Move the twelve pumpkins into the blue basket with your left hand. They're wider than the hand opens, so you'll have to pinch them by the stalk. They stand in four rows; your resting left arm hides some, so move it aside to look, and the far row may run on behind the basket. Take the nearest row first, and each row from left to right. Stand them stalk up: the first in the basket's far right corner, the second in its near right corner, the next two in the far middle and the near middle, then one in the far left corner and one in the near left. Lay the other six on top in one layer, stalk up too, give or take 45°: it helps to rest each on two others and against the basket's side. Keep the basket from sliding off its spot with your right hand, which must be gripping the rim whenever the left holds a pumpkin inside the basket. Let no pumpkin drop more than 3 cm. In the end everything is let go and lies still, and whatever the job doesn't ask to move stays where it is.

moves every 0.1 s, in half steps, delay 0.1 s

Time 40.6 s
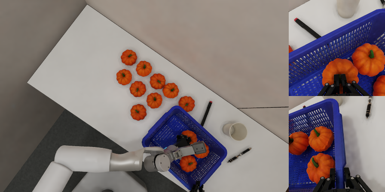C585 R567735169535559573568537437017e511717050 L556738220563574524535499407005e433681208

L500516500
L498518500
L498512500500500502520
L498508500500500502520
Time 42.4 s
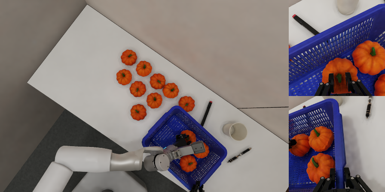C585 R567735169535559573568537437017e511717050 L556739220563574523536500407023e433682209

L474434515498494498500
L459446524496488498500
L453458525494486495500
L443478526493484495500
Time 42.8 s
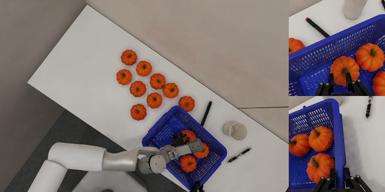C585 R567735169535559573568537437017e511717050 L549729223562574526541497409023e427681212

L443482526493482493500
L441488524493480493500e446526500
L441490524493478493500e446526496
L441494524491478493500
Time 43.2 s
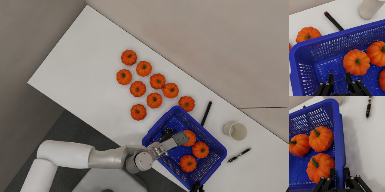C585 R567735169535559573568537437017e511717050 L537726229561573531553491416023e415684213

L441494525491476493500
L439494527491476493500
L439494525491476493500
L439494527491476491500
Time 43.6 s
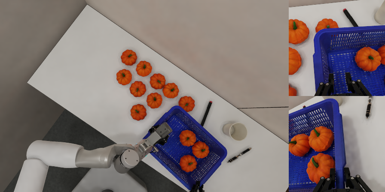C585 R567735169535559573568537437017e511717050 L525725234559572537567483428023e404687212

L441496525491476491500
L439498527491476493500
L439496525493476491500
L439496527493478491500
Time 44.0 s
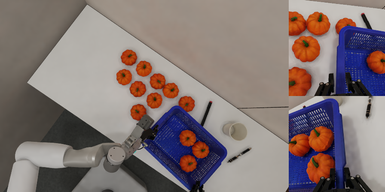C585 R567735169535559573568537437017e511717050 L512724240556571542577474442023e394687211

L439500525493480493500
L438502529495480493500
L439504525495482493500
L462504516496488496500
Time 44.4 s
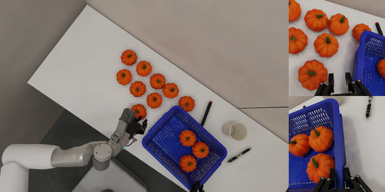C585 R567735169535559573568537437017e511717050 L499724246553570547583467455023e383686209

L470506513496492498500
L468510513496492496500
L466510516498490496500
L477508509
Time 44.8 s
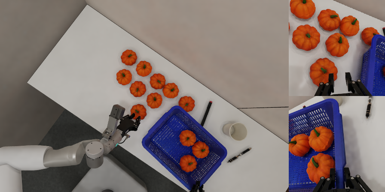C585 R567735169535559573568537437017e511717050 L492725249552569550585463462023e377685208

L487510507
L489512507498498500500
L489514507
L491514507500496500500
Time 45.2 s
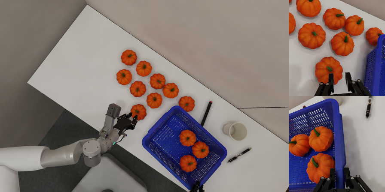C585 R567735169535559573568537437017e511717050 L490728249552570550585462464023e374684207

L491514507
L491516505
L489514507498498500500
L493508505
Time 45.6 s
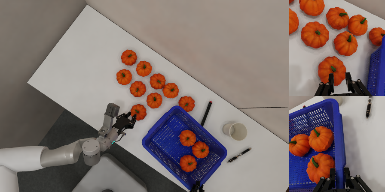C585 R567735169535559573568537437017e511717050 L488730250551569550586462465023e373684206

L498504504
hold
hold
L509522513
L518544522
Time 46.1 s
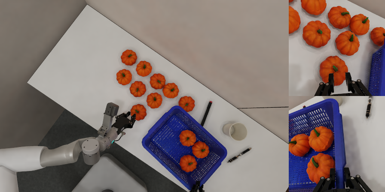C585 R567735169535559573568537437017e511717050 L488732251551569550586462465023e373684206

L518550520
L514544516
L511530513
L509520509
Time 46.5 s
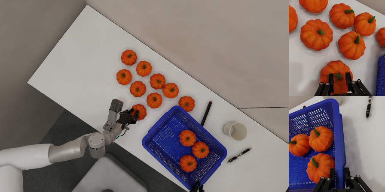C585 R567735169535559573568537437017e511717050 L491740255551570550586462466023e377688206

L507512507
L506508505
L502506502500500500476
L500504500500500500476
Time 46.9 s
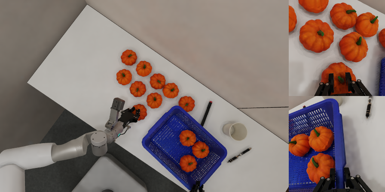C585 R567735169535559573568537437017e511717050 L492742256551569551586462466018e378689205

L500502500500500500488
L498504500500500502494
L498504500500500502495
L498504500500500500495
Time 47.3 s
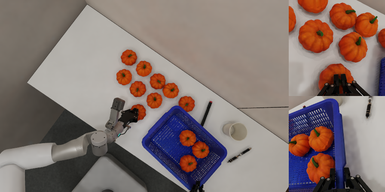C585 R567735169535559573568537437017e511717050 L493742256552569551586461466005e379689205

L498494500
L498484500
L500462500
L504444500
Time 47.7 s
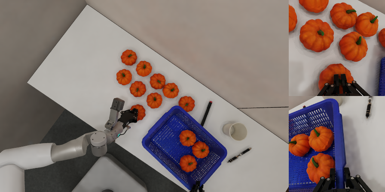C585 R567735169535559573568537437017e511717050 L492741256551570550586462466005e378688206

L513422493
L522408484
L535404472
L543412461
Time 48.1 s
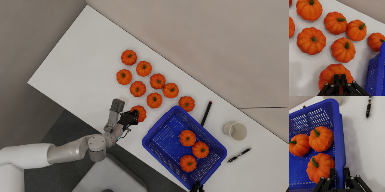C585 R567735169535559573568537437017e511717050 L494727253550570551586462467005e380686208

L541430462
L531444473
L518468486
L509484495
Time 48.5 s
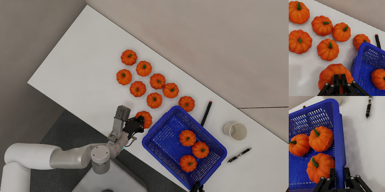C585 R567735169535559573568537437017e511717050 L500715247551570551586462466005e386686210

L502496500
L502496500
L502496500
L502496500
L502496500
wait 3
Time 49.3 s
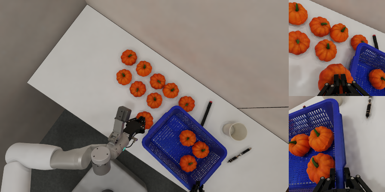C585 R567735169535559573568537437017e511717050 L501714247551569551586461466005e388686210

hold
L516494484500502500496
L532488467500506500496
L546492453500510498496
L548498451500512498496
L548504449500514498496e529494509
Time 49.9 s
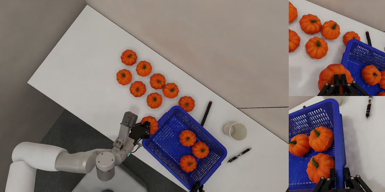C585 R567735169535559573568537437017e511717050 L508712240554569548584461462005e393688211

L546506451502514498496e527490509
L545508455502514498496
L548508453500514498496
L546510453500516498496
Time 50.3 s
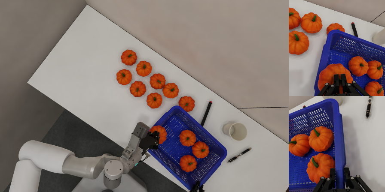C585 R567735169535559573568537437017e511717050 L517713230560567543578460453005e399688212

L546510451500516498496
L543514455500516498496
L546516453498516498496e528498501
L543522455498514498496e528498501
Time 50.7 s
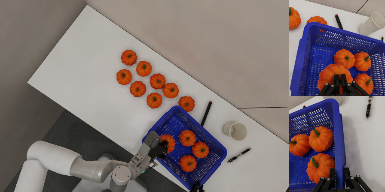C585 R567735169535559573568537437017e511717050 L527715219567566535571458444005e405689211

L545524457500514498496
L541532458500514498496
L539538460500514500496
L528554467500512500496
